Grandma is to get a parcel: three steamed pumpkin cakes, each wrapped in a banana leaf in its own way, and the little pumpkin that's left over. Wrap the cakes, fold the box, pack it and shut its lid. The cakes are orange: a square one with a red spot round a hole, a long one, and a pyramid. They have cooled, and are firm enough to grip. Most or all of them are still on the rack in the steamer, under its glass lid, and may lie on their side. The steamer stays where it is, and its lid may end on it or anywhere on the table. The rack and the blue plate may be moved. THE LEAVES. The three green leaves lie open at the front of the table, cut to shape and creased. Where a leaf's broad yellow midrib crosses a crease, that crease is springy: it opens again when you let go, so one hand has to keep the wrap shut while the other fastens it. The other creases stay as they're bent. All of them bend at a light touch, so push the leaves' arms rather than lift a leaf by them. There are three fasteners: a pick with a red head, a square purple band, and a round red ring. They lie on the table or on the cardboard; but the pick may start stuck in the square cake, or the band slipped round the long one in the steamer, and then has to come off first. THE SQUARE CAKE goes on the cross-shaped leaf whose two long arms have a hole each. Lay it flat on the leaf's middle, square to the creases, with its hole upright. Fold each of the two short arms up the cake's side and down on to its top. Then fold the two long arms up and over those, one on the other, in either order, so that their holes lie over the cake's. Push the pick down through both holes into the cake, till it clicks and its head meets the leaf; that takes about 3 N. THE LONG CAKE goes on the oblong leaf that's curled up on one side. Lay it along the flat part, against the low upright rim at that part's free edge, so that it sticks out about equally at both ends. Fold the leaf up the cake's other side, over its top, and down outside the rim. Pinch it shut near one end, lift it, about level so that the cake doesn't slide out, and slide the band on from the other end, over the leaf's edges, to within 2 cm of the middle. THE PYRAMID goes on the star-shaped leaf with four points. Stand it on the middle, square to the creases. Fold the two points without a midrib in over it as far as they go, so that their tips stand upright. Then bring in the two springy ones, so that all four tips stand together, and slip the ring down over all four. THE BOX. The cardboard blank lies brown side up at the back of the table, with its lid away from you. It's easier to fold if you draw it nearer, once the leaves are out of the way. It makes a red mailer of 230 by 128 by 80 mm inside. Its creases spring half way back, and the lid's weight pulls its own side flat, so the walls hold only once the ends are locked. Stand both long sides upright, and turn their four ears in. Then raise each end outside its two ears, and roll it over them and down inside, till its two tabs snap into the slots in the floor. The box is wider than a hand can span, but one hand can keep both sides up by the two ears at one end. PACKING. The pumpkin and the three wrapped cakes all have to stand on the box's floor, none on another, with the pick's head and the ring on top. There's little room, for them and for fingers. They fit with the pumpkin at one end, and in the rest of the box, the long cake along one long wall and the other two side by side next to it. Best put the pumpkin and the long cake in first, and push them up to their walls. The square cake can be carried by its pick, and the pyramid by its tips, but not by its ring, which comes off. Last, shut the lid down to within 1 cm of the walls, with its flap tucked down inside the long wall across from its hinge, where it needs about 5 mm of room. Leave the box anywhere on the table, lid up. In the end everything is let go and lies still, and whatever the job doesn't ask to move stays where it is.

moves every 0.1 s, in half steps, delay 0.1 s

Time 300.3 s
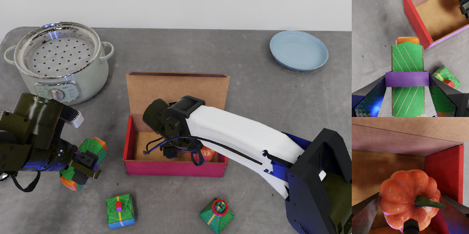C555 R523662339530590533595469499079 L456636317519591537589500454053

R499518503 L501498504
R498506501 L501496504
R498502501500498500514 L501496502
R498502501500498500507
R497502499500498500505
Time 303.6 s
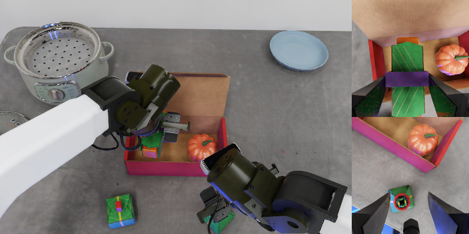C555 R530640303482588545586492551050 L494636337508591541599497487053

R506494468503476514495 L534508524500482506490
R502494474502480512500 L523508517498484507490
R498494484501486508500 L507506508499488509490
R500494481503486508492 L494506502501494508490
R503496478503484509493 L489506500501496508490
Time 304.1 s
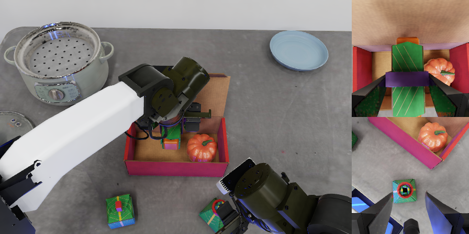C555 R533640297470585543579496562042 L502636342504591541600497497053

R503494478501484510500 L490506501501498508490
R500494481501486510500 L490506501501498508490
R498494484501486508500 L490506501501498508490
R498494484501488508500 L489506500501498508490
R500494483503488508500 L489506500502498506490
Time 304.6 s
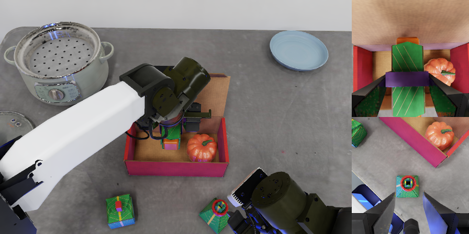C555 R535639293463583541573498569037 L502636342503591541600498497053

R501496485503488508500 L490506501502498506490
R498496488500492506500 L492504501502498506490
R494496494499494504500 L492500503502498506490
R494494496499496504500 L492500503502498506490
R494494496499496504500 L492502501502498506490
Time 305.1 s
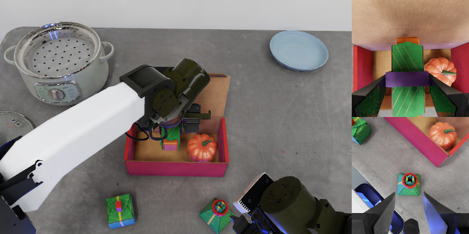C555 R536640292461582541571499571037 L502637342503591541600498498053

R494494496499496504500 L492504501500498506490
R494494496502496506500 L492504501500498506490
R494494496502496506500 L492504501502498506490
R492494496500496506500 L489508500501498508490
R492494496499496504500 L492506501500498506490
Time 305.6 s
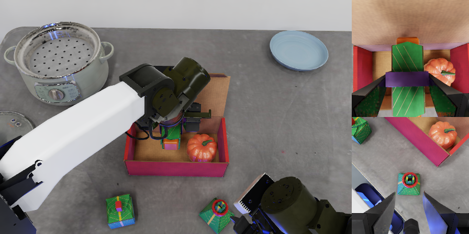C555 R536640292461582541571499571037 L502636342503591541600498498053

R492494496501496504500 L492502501502498506490
R492492496501496504500 L491506499500498506490
R492492496500496506500 L491506499501498508490
R493492498500496506500 L492504501502498506490
R493492498502496506500 L490506501502498506490
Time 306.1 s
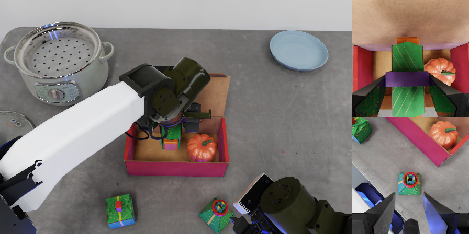C555 R536640292461583540570499571037 L502636342503591541600498498053

R492492496502496506500 L492506501502498506490
R492492496502496506500 L492502503502498506490
R492492496500496506500 L492500503502498506490
R492492496 L492500501502498506490
R492492496 L490504501500498506490
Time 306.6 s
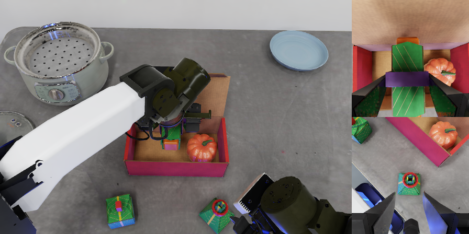C555 R536640292461583540570499571037 L502637342503591541600498498053

R492492496 L490504501500498506490
R492492496 L489504500500498506490
R492492496 L489506500501498508490
R492492496 L489506500501498508490
R492494496 L489506500500498506490
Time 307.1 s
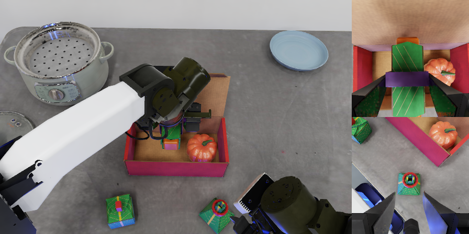C555 R536640292460583540570499571037 L502636342503591541600498498053

R495494498 L492506501500498506490
R497496499 L492506501502498506490
L492506501502498506490
L492504501500498506490
L492502501502498506490
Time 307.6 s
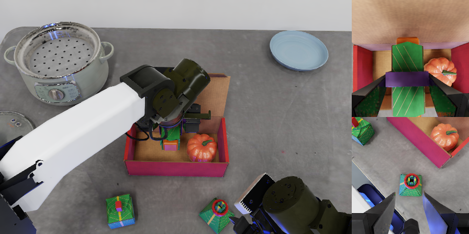C555 R536639292459582540570500572037 L502637342503591541600498498053

L492504501502498506490
L492506501500498506490
L492502503502498506490
L492502501502498506490
L492504501500498506490
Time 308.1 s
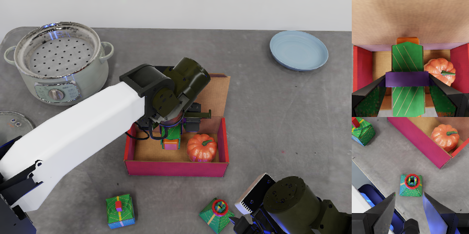C555 R535639291458581540569500572037 L502636342503591541600498498053

L492504501500498506490
L491504499502498506490
L489508500501498508490
L492506501500498506490
L492502501502498506490
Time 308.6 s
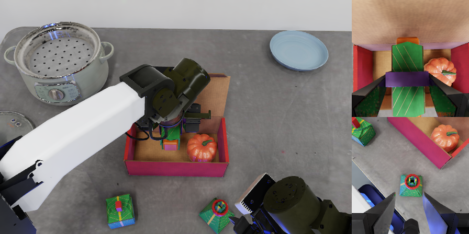C555 R535639291458581540569500572037 L502636342503591541600498498053

L492506501500498506490
L492506501500498506490
L492504501502498506490
L489506500500498506490
L492506501500498506490
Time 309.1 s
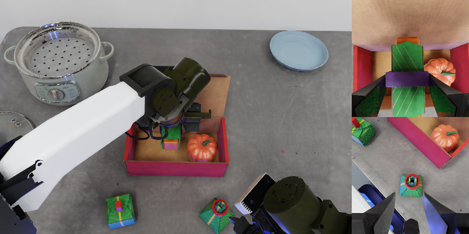C555 R535639291458581540569500572037 L502637342503591541600498498053

L492504501502498506490
L492504501502498506490
L492504501500498506490
L492502501502498506490
L492504501502498506490
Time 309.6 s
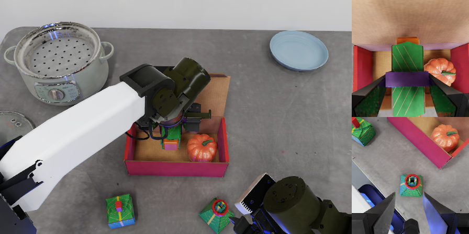C555 R535639291458581540569500572037 L502636342503591541600498498053

L490506501500498506490
L492502501502498506490
L492502501502498506490
L492504501502498506490
L492504501502498506490
L492502501502498506490
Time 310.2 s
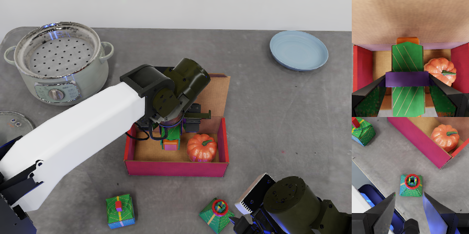C555 R535639291458581540569500572037 L502637342503591541600498498053

L492502501502498506490
L492502501502498506490
L493520498502496506490
L494540494502496506490
L495556498502496506490
L496562501504498505490
L498562507506498504490
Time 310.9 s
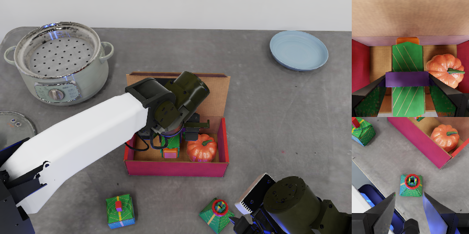C555 R535639291458581540569500572037 L502645340502592540600499499053

L498562505504498505490
L500558506504498505490
L499556504504498505490
L504548505504498505490
L506540504504498505490
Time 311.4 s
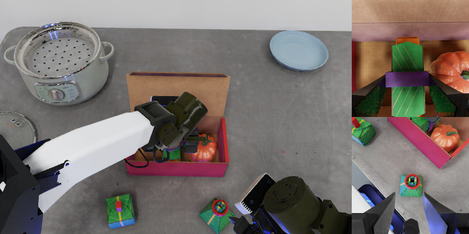C555 R535639291458581540569500572037 L503659341502592540600498499053

L501522504504498505490
L496510501502498506490
L492504503503498508514
L492504501503498508509
L489506500503498508506
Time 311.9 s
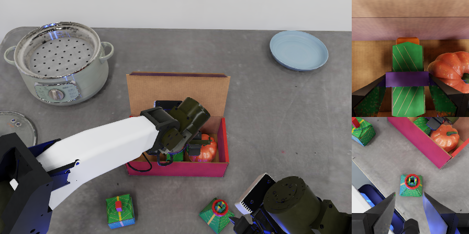C555 R535639291458581540569500572037 L504661342502591542600498499062

L490510495498498507500
L490510495498498507500
L490512495498498507500
L487498494498498507500
L487482494498498507500
